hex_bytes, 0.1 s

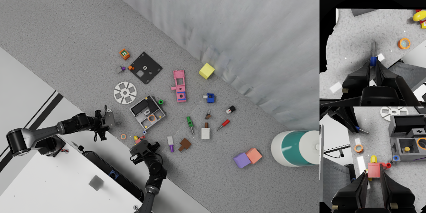R -78 1467 56, -40 75 54, 80 -1 60, 26. L -235 1486 150, 39 92 7, 24 -3 -97, 12. Camera 1503, 1 99 16, 100 -1 0

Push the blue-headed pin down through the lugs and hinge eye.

800800800800800800FFF8568377E379D7FB6B1FFF
